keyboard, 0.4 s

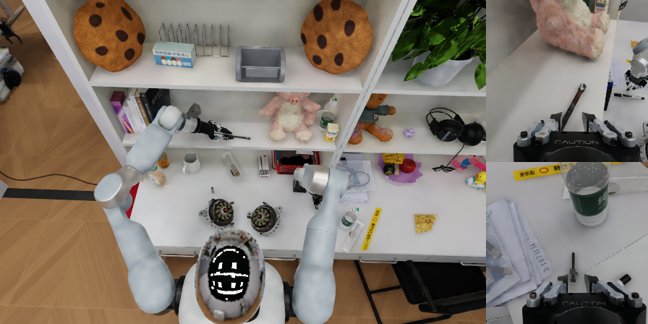R 429 1334 651, 46 89 -5, -50 21 -84, 25. L -46 1002 834, 78 59 20, 25 0 -97, 30. Camera 1368, 1 82 57, 100 -1 0

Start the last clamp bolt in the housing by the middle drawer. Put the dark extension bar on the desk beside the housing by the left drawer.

R> d5 f8 s1 L> d8 f4 w2
